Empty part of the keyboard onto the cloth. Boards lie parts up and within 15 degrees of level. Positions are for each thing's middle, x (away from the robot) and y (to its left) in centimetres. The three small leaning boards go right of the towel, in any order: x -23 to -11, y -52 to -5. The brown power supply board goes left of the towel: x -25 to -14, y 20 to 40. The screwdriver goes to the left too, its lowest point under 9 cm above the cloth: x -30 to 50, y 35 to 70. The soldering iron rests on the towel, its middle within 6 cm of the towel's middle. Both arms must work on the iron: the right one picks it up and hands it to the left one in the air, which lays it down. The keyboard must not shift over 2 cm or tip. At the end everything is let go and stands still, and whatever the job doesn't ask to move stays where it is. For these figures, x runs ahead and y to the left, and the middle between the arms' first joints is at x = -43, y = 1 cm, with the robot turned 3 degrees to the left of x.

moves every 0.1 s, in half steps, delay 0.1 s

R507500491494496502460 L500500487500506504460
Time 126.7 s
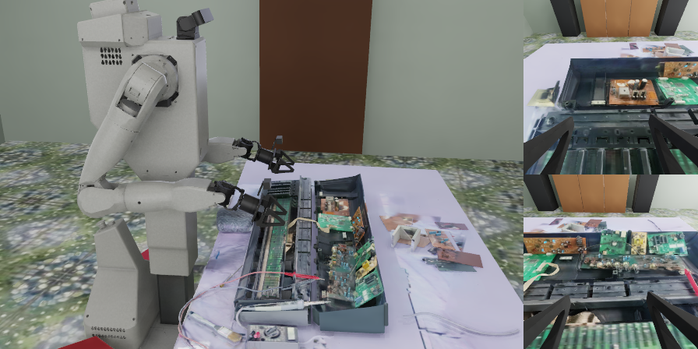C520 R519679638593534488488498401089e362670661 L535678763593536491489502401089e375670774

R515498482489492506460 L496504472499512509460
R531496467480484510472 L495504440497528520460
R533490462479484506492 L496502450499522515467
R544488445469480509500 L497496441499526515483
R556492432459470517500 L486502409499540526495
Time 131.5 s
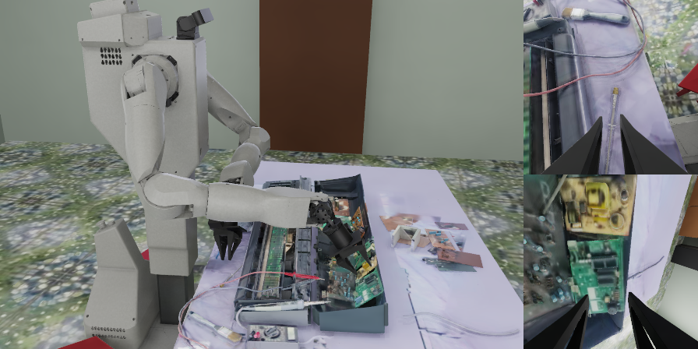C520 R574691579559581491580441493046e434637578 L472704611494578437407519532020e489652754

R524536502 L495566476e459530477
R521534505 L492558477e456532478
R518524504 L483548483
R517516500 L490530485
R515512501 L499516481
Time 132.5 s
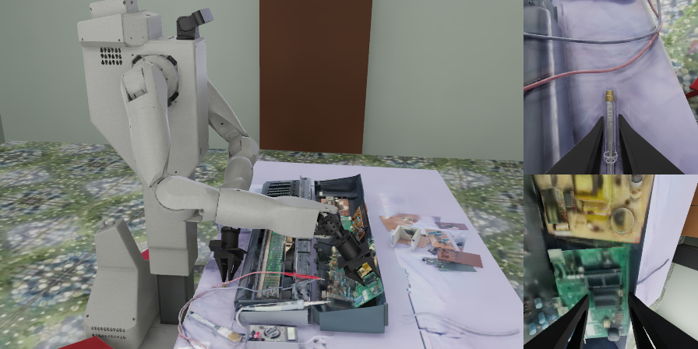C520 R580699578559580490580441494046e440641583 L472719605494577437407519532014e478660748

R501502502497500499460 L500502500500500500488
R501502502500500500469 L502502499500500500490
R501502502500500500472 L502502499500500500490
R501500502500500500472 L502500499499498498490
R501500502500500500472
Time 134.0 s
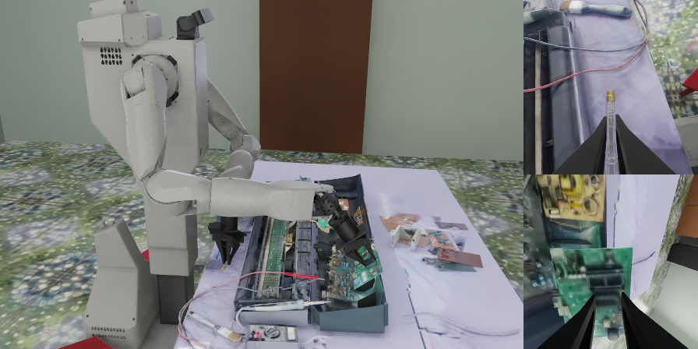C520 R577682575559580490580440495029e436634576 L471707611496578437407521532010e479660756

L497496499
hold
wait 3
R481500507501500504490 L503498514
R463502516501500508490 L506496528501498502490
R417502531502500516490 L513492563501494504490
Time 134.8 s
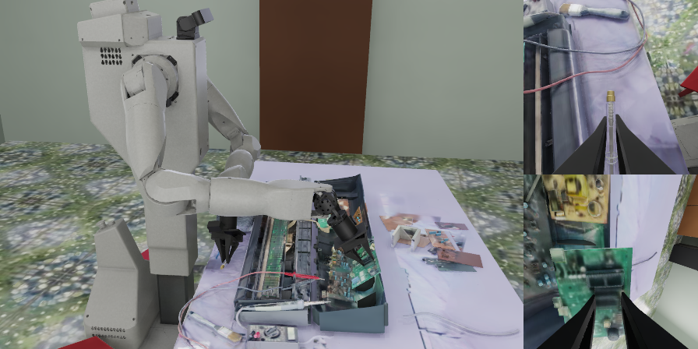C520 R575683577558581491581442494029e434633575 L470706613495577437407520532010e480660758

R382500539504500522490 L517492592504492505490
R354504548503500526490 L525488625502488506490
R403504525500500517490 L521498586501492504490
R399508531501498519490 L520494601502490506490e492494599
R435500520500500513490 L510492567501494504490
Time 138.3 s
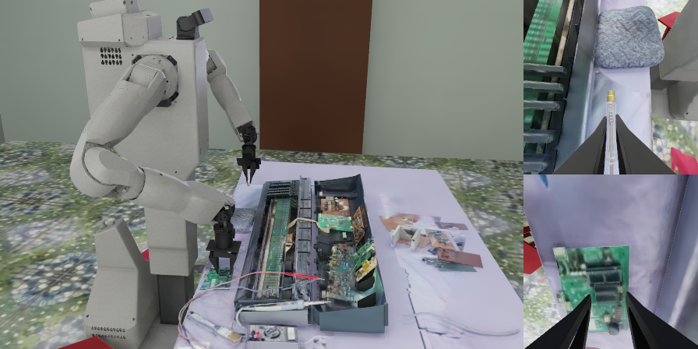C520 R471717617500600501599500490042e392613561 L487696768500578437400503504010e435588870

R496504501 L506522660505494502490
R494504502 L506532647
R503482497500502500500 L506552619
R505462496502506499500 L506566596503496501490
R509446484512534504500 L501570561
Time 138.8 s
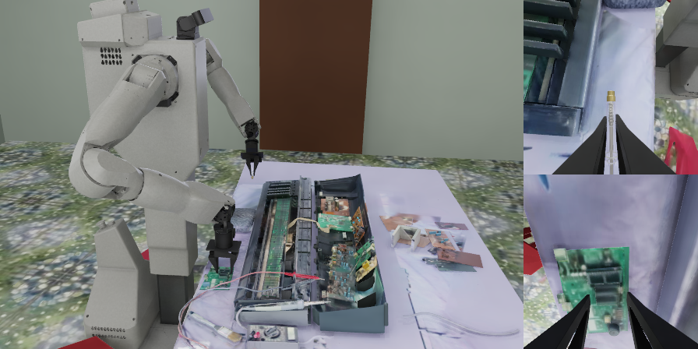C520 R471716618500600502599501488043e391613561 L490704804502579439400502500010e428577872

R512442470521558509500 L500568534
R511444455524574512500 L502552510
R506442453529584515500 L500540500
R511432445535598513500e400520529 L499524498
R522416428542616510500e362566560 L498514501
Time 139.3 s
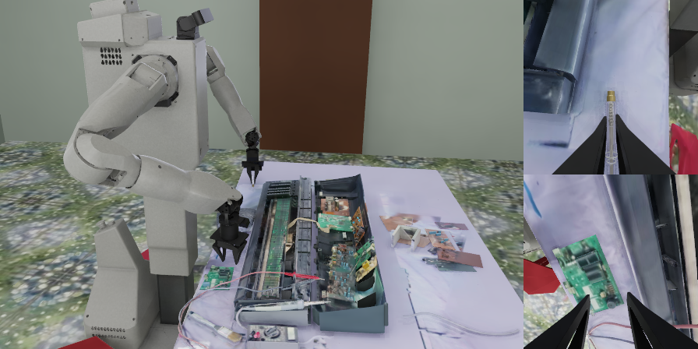C520 R476704613500599514590506457043e389605559 L491716810501579439400501499010e431585871

R539404394545632496500e330594589 L498506501500502500516
R542398361548642486500e326574588 L499504503500502500516
R549400311542642463500e315598616 L500504500500500500513
R555404268533636445500e323622643 L500504500
R564408229520632427500e343646663
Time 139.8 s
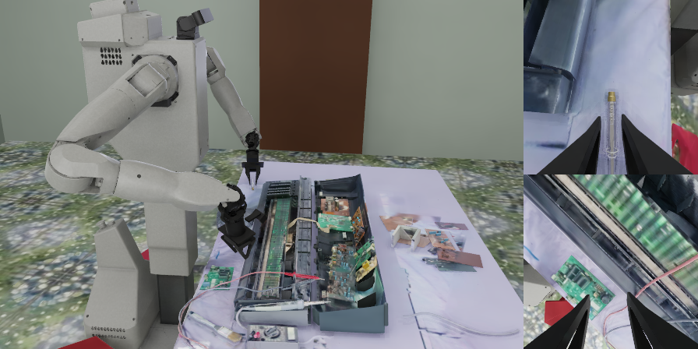C520 R486693603517595527560512421043e375614566 L491717810501579439400501499024e432585871

R573406196511630409500e370666678
R574426193504622407500e405670676 L499486503
R572444194501616406500e439670670 L500470506
R561476232500600419500e464650645 L502436512
R546508278499582434500e487628620 L504408518
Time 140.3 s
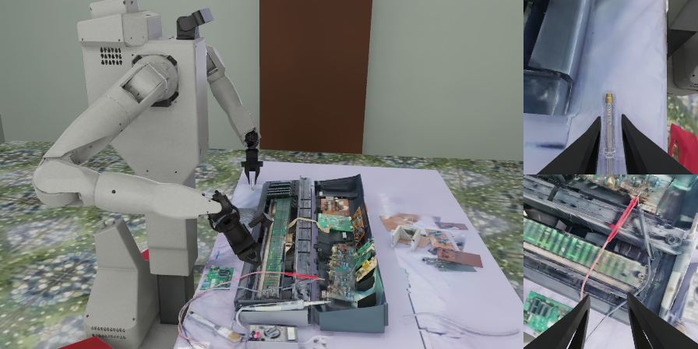C520 R499685575557581515523501403043e362631582 L489713810500579438400500500024e430582872

R529530331502564452500e501600594 L509416518
R517542391502542471500e508572563 L511440517e490446502
R504532454504520488500e508538533 L502472506e502472499
R502508495 L489492500e504484500
R504488499 L483500500
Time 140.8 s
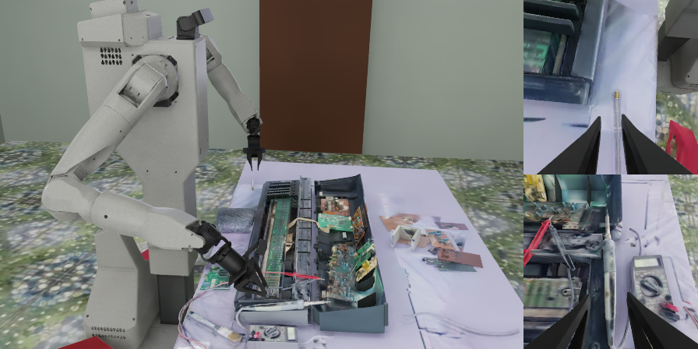C520 R502693554573568497495500400043e362645595 L492700813502579439400502499024e427572872

R500490494 L488502502
R499494496
R499494496 L500496500
R499496498 L502496499
L502496499
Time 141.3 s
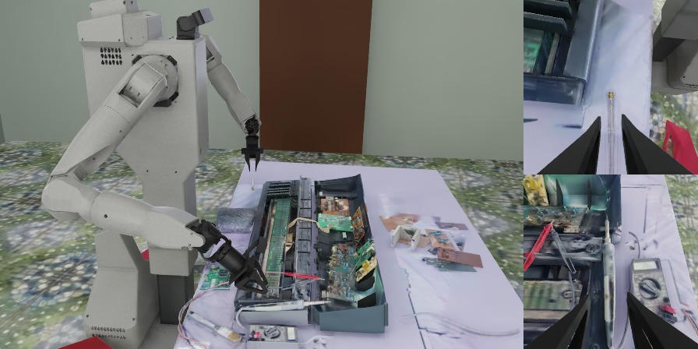C520 R503691554574567496495500400043e362645595 L490701813501579439400501499024e427572872

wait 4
R504510499
R508522499500498500500
R516542496
R521556494498496501500
R521548492
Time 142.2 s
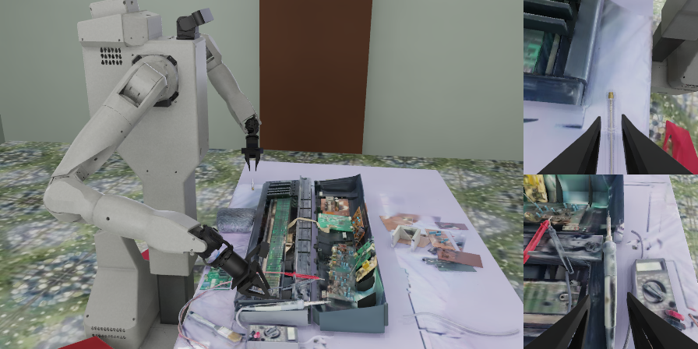C520 R505697554574567498497500400043e364646594 L490700813501579439400501499024e427572872

R516532492
R512522493
R511520496
R506514500
R501508497
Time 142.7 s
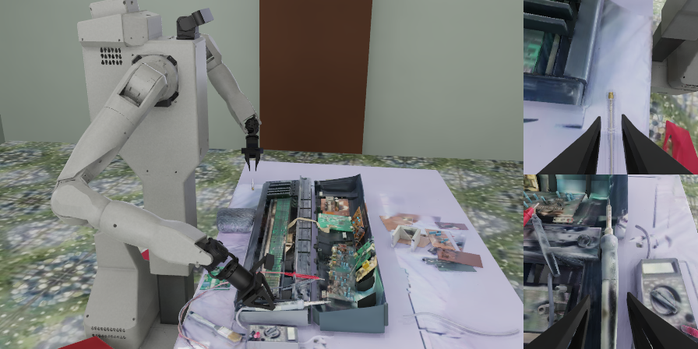C520 R508704553574567498498499400043e368648594 L490700813501579439400501499024e427572872

R501504497500500500460
R502502499500500500460
R501502497500500500472
R501502497500500500481
R501500497500500500481
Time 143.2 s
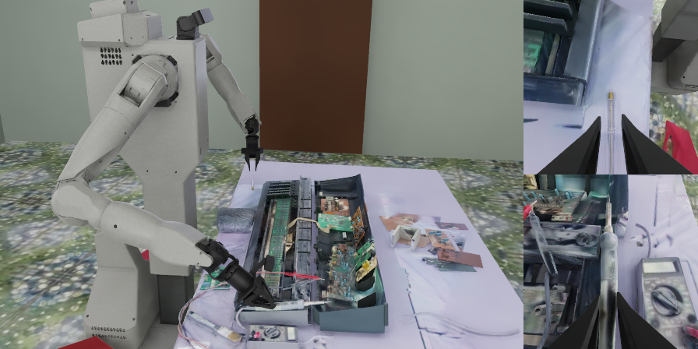C520 R508705553575567498498500400020e368648594 L490700813501579439400501499024e427572872

R499500498500500500481
R500488500
R500474500
R501446502
R503422501
R504430505
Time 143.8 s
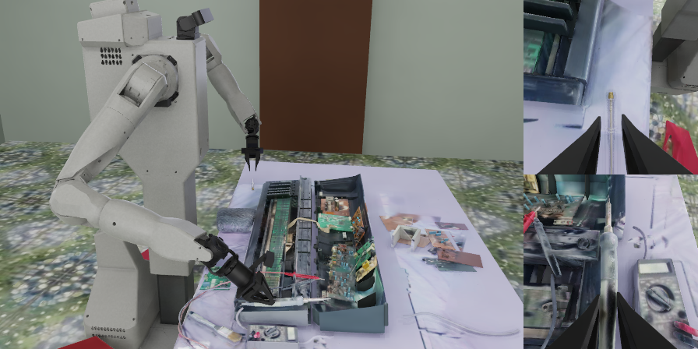C520 R507699552574568498497500400020e367647593 L490700813501579439400501499024e427572872

R502452506
R500480504
R498496505
R497500503
hold
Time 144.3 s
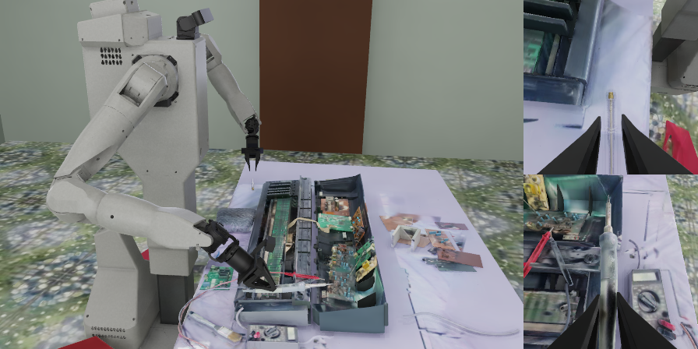C520 R508690552574567498498499400020e366645591 L490700813501579439400501499024e427572872

hold
hold
hold
hold
R500498513497498499490
R501496525495494498490
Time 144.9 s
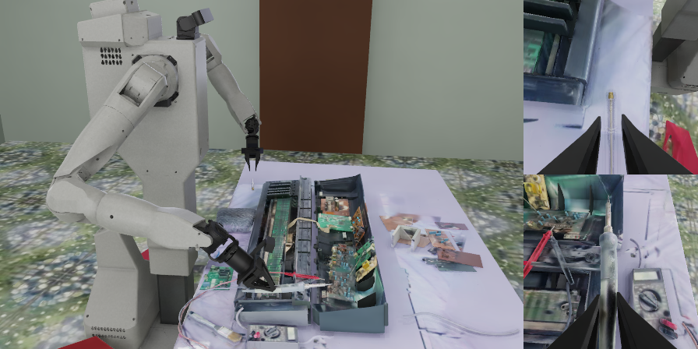C520 R508690553574567498498499400019e365644592 L490700813501579439400501499024e427572872

R497494556492484495490 L502496489500502500522
R493494579487478494490 L504492477500502500522
R489494613484470491490 L505480445498504501512
R489490632481464490490 L511470419
R489490643479462489490 L517456389494506500500
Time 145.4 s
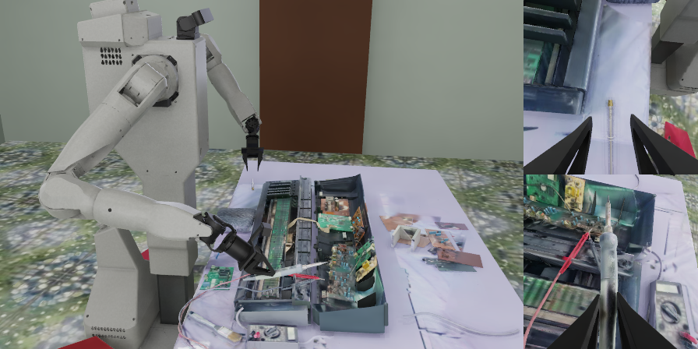C520 R508688571578562505515488402020e360642592 L490698807500580439400500500045e428572872

R489490643479462489490e472490510 L518452370492508501500
R490488640478462487490e479496512 L519450361493508498500
R492486639480462486490 L517450357493508498500
R490488640480462486490 L515448358492508501500
R490490640478462487490 L515448358492510501500
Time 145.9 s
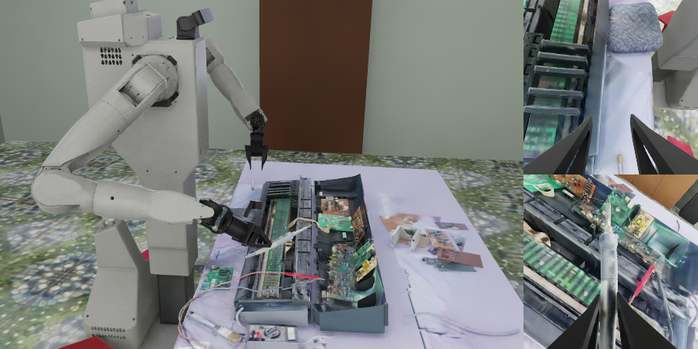C520 R505685608580556522545468417020e355639593 L495686777497577437400500505045e433580872

R493488637478462487490e514500491 L517448357493510498500
R496486638480462486490e524508489 L517448357493508498500
R500484639481464484490 L517450361492508501500
R503486582488478490490 L509466409494506500500
R505484577486478490490 L511468415493506498500e534574470
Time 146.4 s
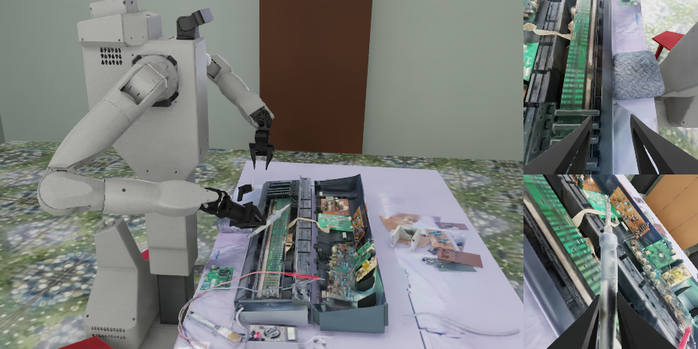C520 R501684646575553540566450443019e359638590 L499673742492574433401500512045e445599866

R508490546488486492490 L507478444e521556477
R502494585488476492490 L504478419496504501500e535576463
R506490551490486491490 L493488428498506505500
R503490578490480491490 L500474415494506502500
R508488550490488489490 L509474433496504500500
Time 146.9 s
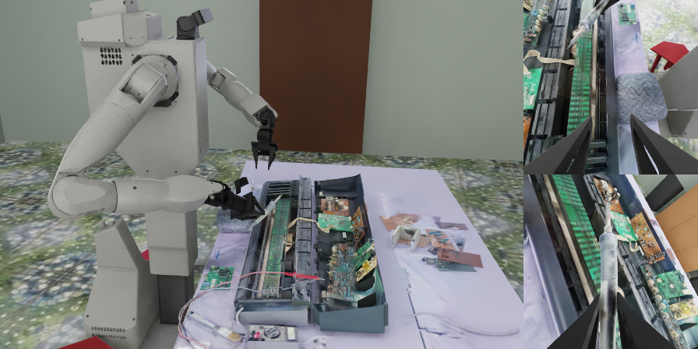C520 R501684660572553545570442458019e366640587 L500668729490573432401499514045e452612860

R503492578490480491490 L513476425497504497500
R507490553492486490490 L507486449
R506490574490480491490 L507484433496504500500
R508490555490486491490 L506492457
R505490571490482491490 L503510456
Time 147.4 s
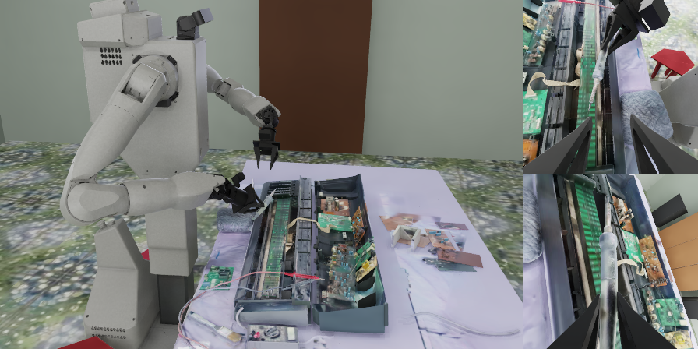C520 R500684677567554552572435475019e374645588 L503663715489572431401500516045e460622851

R507488576490482489490 L498526454
R507492566493484492490 L496534461
R511488541497492492490 L496528465
R513492512495498493490 L496526478
R506498504 L501526485
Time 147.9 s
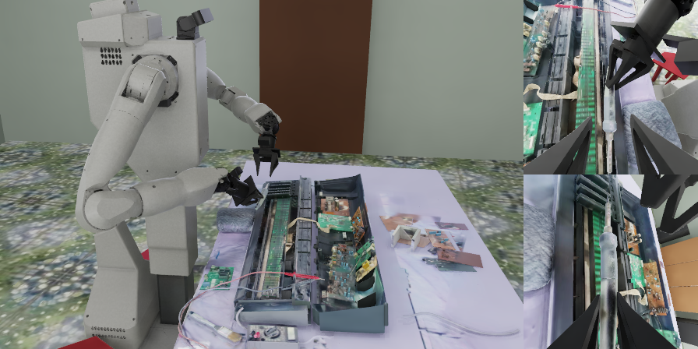C520 R500683692563554557570430488019e381652592 L502668706488571430402500518045e464630844

L500516489
L500508494
L499504498
L500504500
L500504500
L500504500
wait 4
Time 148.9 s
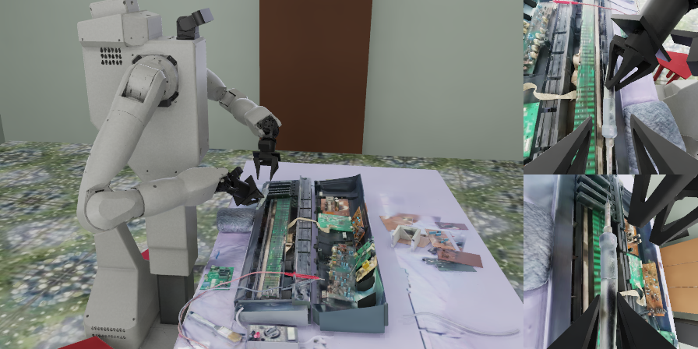C520 R500683692563554556570429489019e382652592 L502670705488571431402500517045e464632843

L500512494
L500520487
L499538475
L498548467497500499500
L497542469
L493530475
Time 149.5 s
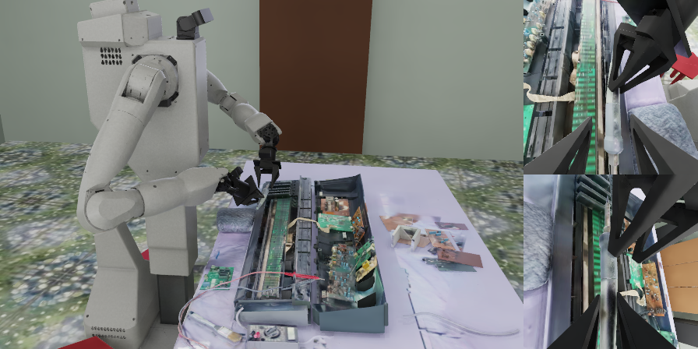C520 R500683692563554556570429489019e382652592 L502680700489571431401501517045e465636839

L497518482
L501516485
L500508489
L500504494
L499500496500500500460
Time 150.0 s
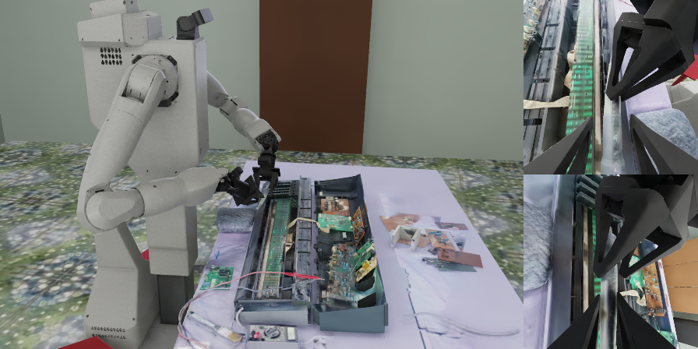C520 R500683692563554556570429489019e382652592 L502683697489571430401501517045e465640836

L499500498500500500460
L499500498500502500470
L502498499500500500479
L500500500500500500479
L499500498500500500479
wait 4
R500500500501500502521
R500500500500500500521
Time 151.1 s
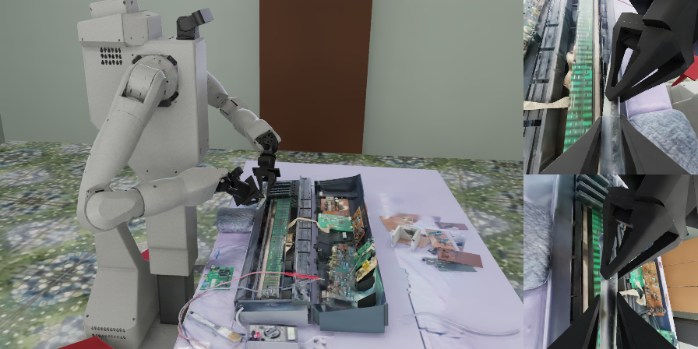C520 R501683692563554556570429489020e382652592 L502683697489571430401501517022e465640836

R500500500502500499518
hold
hold
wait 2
R491494493
R484486487
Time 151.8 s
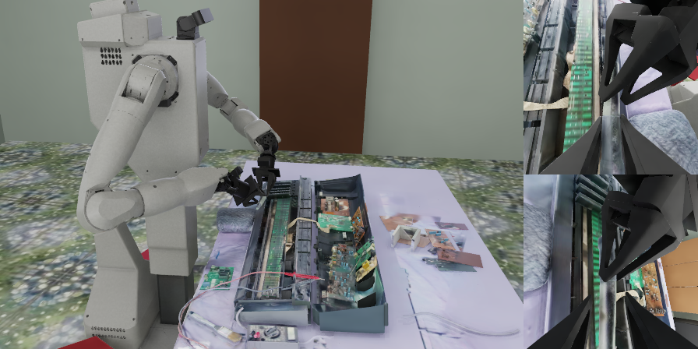C520 R500682692563553556570429489038e381651591 L502683696489571431401501517022e465640835

R471474468
R460464451
R484472433494502500500 L489504510
R509486426492504501500 L479508518
R553490408491508499500 L454518538
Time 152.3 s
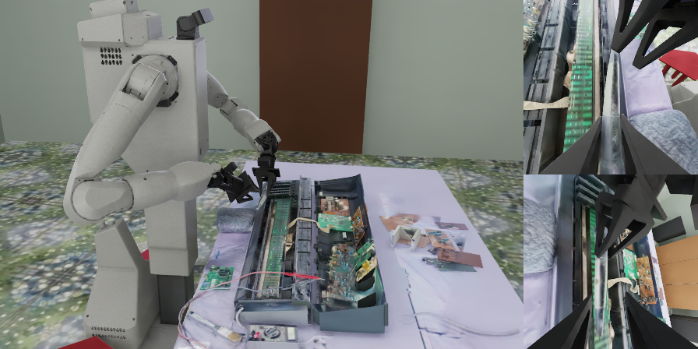C520 R496675681564553555569429488038e378641583 L501684697489571431401501516022e464639837

R574494396490510497500 L432524553500496500490
R589500388489512498500 L417532565
R594498391489512498500 L414538568503496503490
R600498395488514496500 L427546561
R607500396486514497500 L436552552
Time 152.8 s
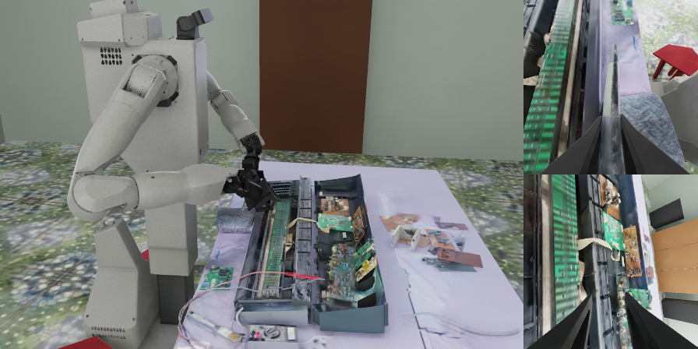C520 R516674656570556544567427487038e384637577 L486691710492571431401501513022e452633848

R611502401486516497500 L454562536501498502490
R616500404487516494500 L469566524
R613506413489516493500 L485556512
R574504447492510496500 L495528504e485514495
R574502451492510496500 L500518496e488516492
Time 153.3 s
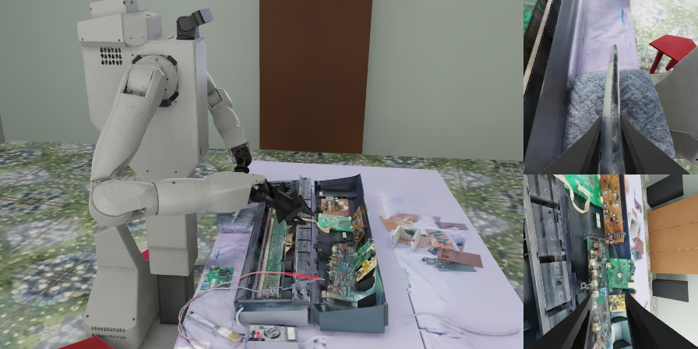C520 R541677633576558528564424486038e398641578 L477705718492572432401500512022e444631852

R550502469495506498500 L499508492
R573506449492512496500 L494512496
R554502463492508496500 L497508499
R576504451492512495500 L495512498
R554502467495508498500 L497508497
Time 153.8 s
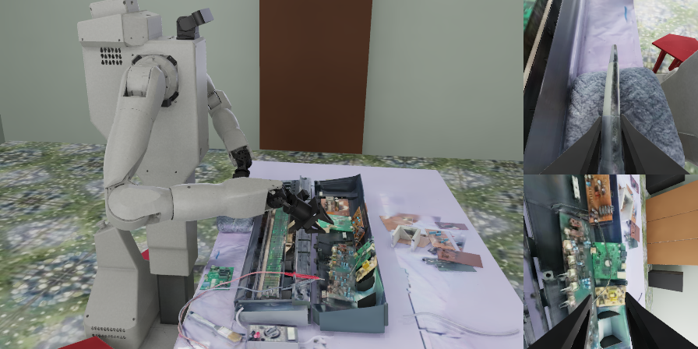C520 R556679623579558519561422487038e409646581 L478707717493572431401502511022e443633851

R562508466495508498500 L497504497
R568514471493508498500 L497500497
R572520471493508498500
R566520488
R551516498
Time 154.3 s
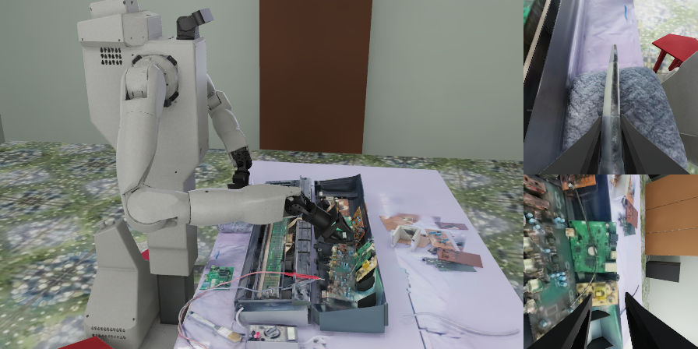C520 R570684615580559511560421487038e419650586 L478708717493572431401502512022e443633851

R537514503
R528512500
R524510502
R517504500
R508498499
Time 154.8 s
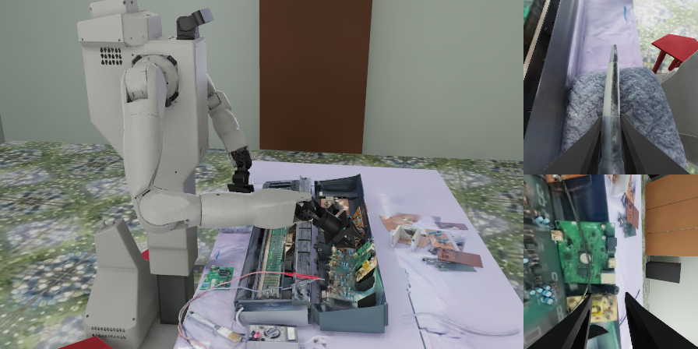C520 R577688616580559511560421486038e426652590 L478708716493572430401501512022e443634851

R503496497
R503498497
R503498497
R503498497
hold
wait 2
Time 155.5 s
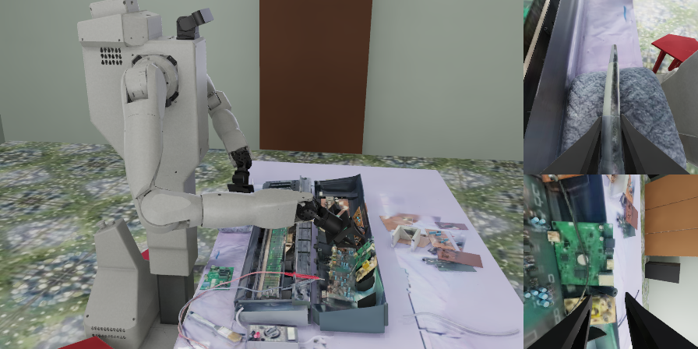C520 R578688616580559511560421486038e427653591 L478708716493572430401501512022e443634851

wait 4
R511510500499500498500 L500500500500500500519
R523520504497500497500 L500500500500500500519
R531528508 L500500500500500500517
R535526513499500498500
R533518507
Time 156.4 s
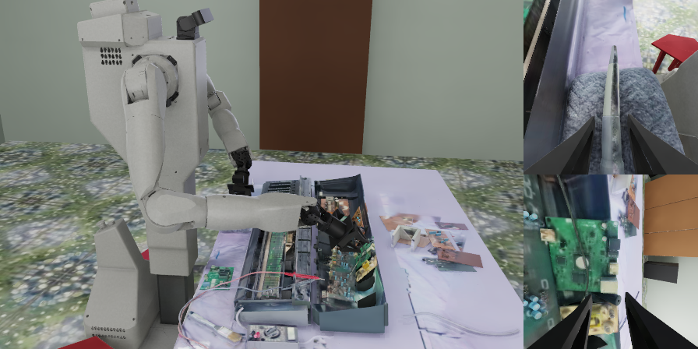C520 R582693617581558510559420488038e430654593 L478708716493571430401501512039e443634851

R527512505
R517508505 L501490502
R507504502 L501480504
R503500503500500500461 L503450508
R501500502500500500461 L503428514
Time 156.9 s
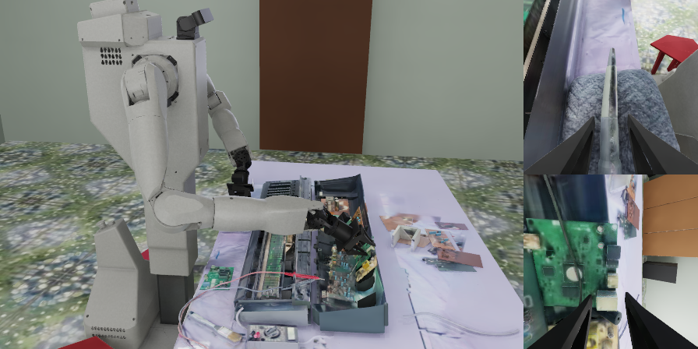C520 R587695617582557510558419488031e435655597 L476706716492571430401501512039e443633852

R501500502500500500476 L508416516
R500500500500500500479 L513416517
R501500502500500500479 L505438513
R501500502500500500479 L503460509
L503484508
